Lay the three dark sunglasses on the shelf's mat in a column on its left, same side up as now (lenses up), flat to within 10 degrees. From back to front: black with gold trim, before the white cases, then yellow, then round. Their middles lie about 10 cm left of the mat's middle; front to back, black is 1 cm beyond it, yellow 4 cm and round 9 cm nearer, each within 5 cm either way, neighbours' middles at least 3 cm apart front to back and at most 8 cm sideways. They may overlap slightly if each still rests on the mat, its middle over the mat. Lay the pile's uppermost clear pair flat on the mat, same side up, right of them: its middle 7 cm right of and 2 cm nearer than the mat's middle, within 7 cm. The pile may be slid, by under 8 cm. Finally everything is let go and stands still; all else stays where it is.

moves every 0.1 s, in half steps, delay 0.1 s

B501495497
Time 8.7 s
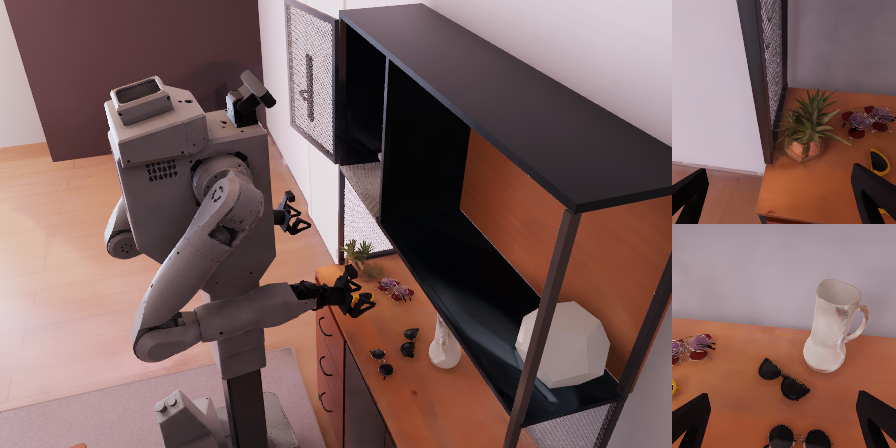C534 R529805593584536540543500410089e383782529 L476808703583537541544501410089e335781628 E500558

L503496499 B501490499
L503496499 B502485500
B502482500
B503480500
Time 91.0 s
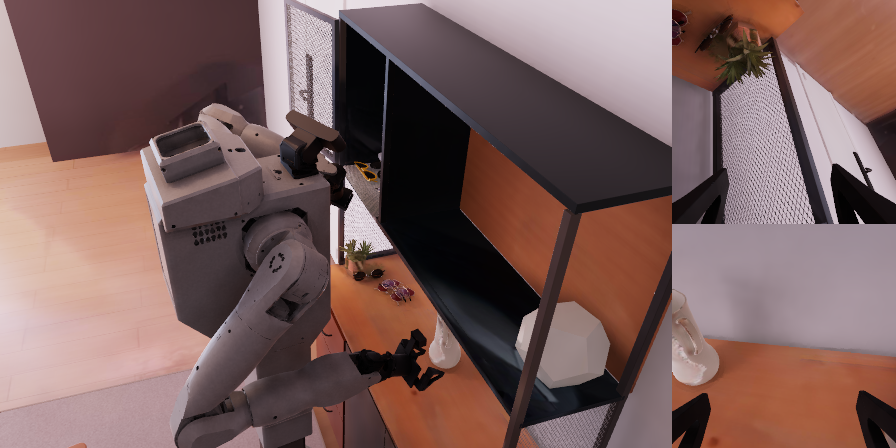C534 R571805525584536540543500410089e425782462 L504775675503582557410477538064e405711689 E517557

L512570487523530510500
L513574485523530510500
L516574488523530510500
L522576488523530510500
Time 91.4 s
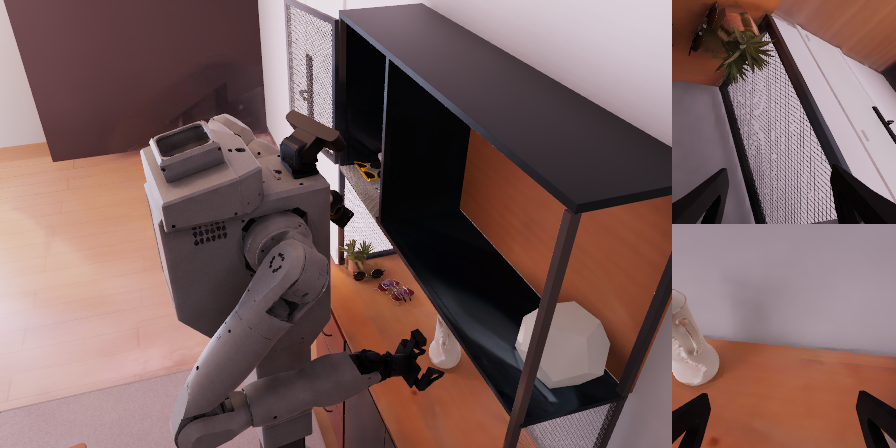C534 R571805525584536540543500410089e425782462 L506787674512570570421463550064e410719689 E517557

L524576489523530510500
L526576489523528510500
L528576487522526509500
L533576487520524510500
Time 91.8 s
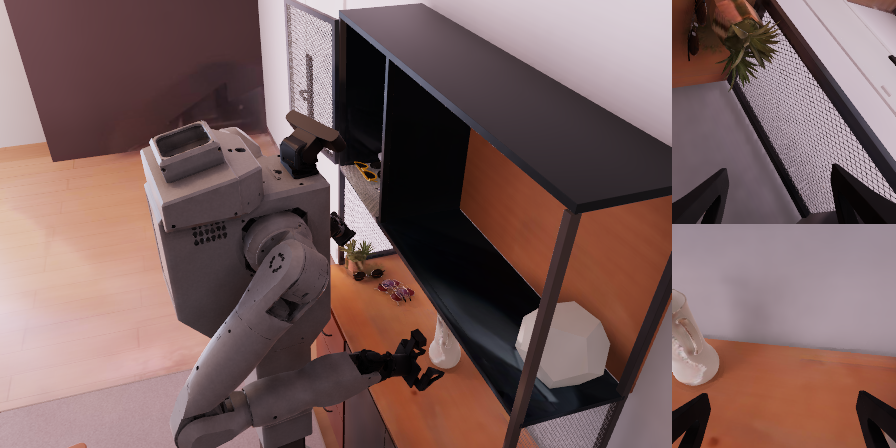C534 R571805525584536540543500410089e425782462 L511801674522557579435448556064e415730687 E517557

L533576487520524510500
L536574487519520509500e529568477
L536572487518518510500e528568474
L535578485513514512500
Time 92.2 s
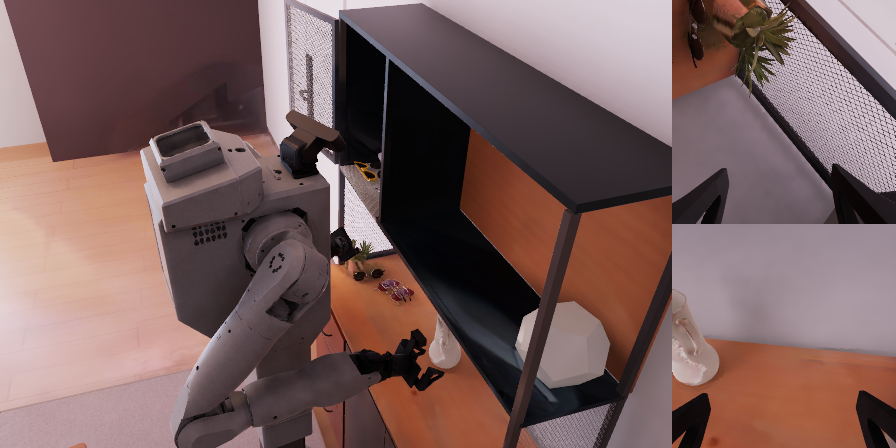C534 R571805525584536540543500410089e425782462 L517814674530546583447435555064e420741685 E517557

L538576488511512512500
L542568495508506510500
L545564498505504507500
L548564500499498507500e537556471
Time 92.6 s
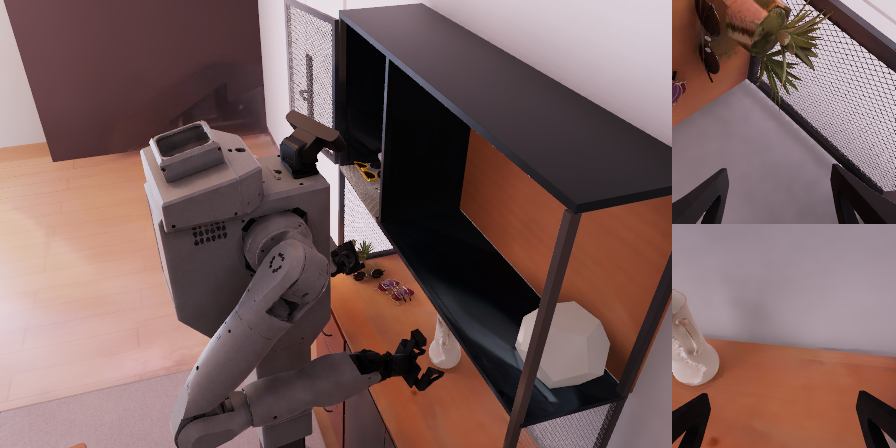C534 R571805525584536540543500410089e425782462 L523827675532542585456427552064e427751680 E517557

L548562503495494506500e537554468
L544562508489490506500
L541566508485488508500
L548556519481482509500
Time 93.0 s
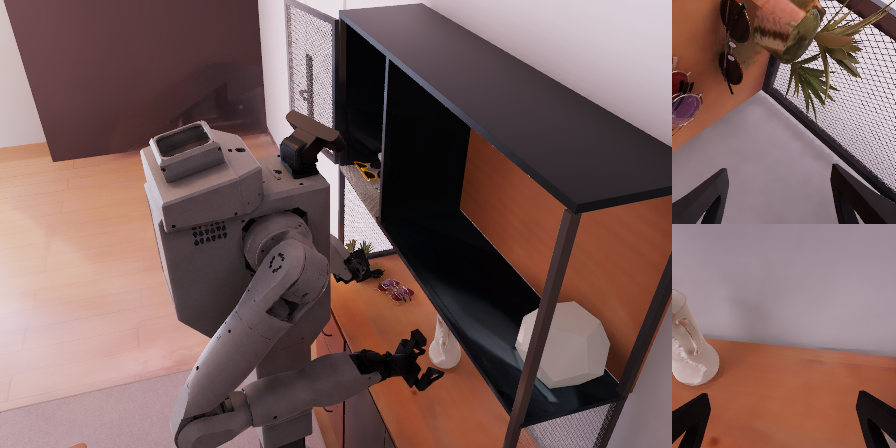C534 R571805525584536540543500410089e425782462 L532839677525547585457427553064e435760675 E517557

L556546524476478508500
L559532527474476508500
L552530526472476513500
L544526523471478514500e550520478
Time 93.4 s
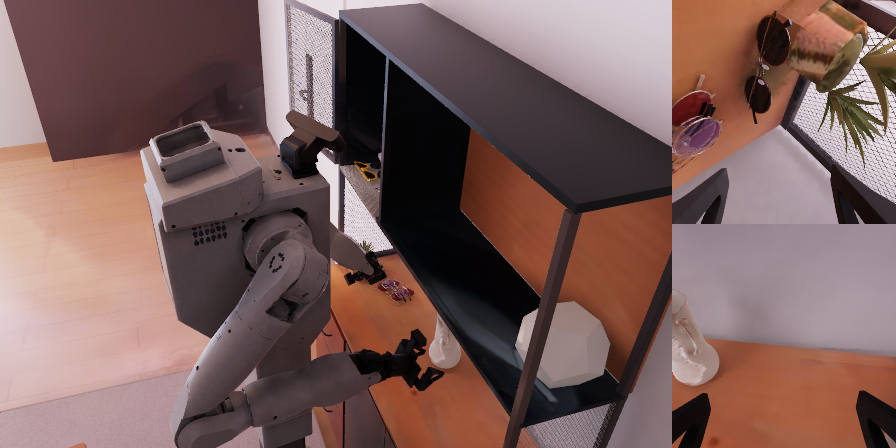C534 R571805525584536540543500410089e425782462 L540849683507562578454433558064e444764672 E517557

L541520523472480513500e550518480
L535518521474482514500
L531520522474482517500
L529518521475484515500
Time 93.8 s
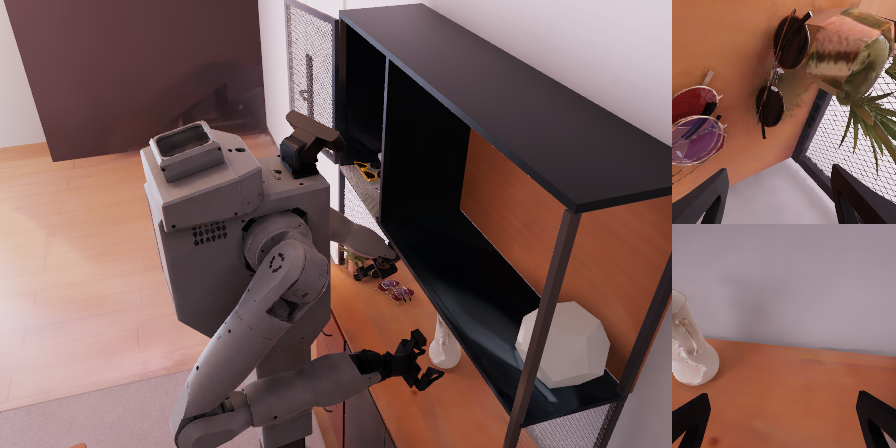C534 R571805525584536540543500410089e425782462 L546852690489575565452439563064e454766669 E517557

L529514518478488512500
L526510516483490509500e552484499
L517508508489494506500e541480505
L516504509494498503500
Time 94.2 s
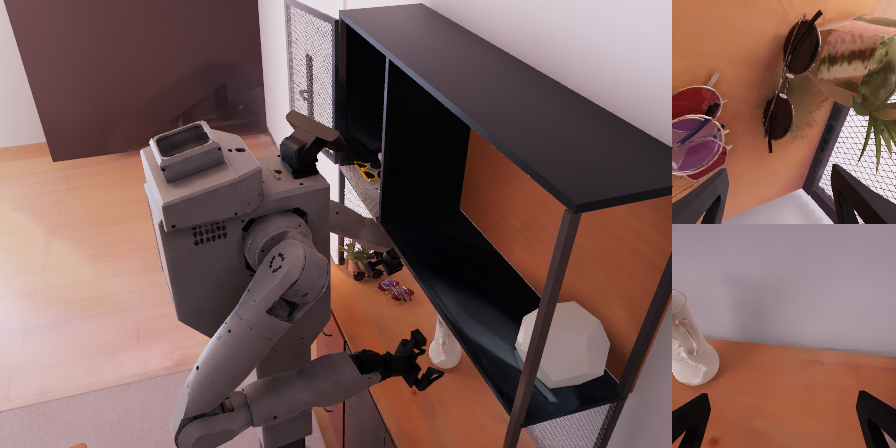C534 R571805525584536540543500410089e425782462 L549856694476582552452444567064e463766667 E517557

L510504509496498502500
L506514503494498503500
L504514501e521486503
L506516500496498502500e524482506
